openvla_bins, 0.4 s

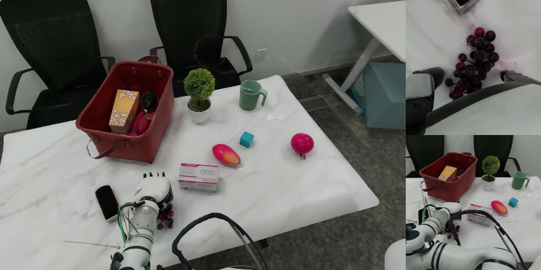R -155 230 730, -12 57 81, 9 -81 58, 89, tips 8 32 158, 4 147 168, -5 87 92, -23 87 84, -42 90 82. Camera 764, -1 -59 -81

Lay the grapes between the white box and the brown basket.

129 136 140 129 128 128 255 128 128 128 128 128 128 128 128 128 128 128 128 128 128 128
